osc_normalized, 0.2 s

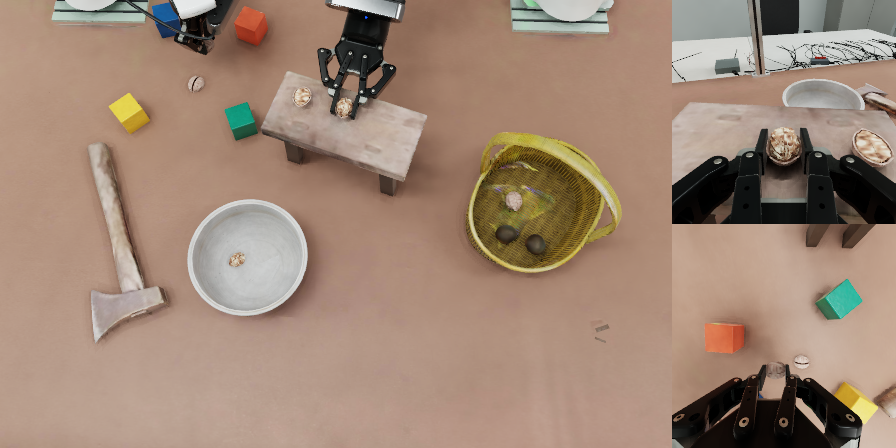R 180 -244 78, 1 -2 -100, 95 -33 1, 35. L 402 43 208, 93 -24 -29, -25 -97 0, 32. Camera 873 49 1033, -31 -2 -95, -3 100 -1

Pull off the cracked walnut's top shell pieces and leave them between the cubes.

[0.004, 0.000, -0.133, -0.003, -0.003, 0.006, 0.99, 0.000, 0.000, 0.000, 0.000, 0.000, 0.000, 1.00]
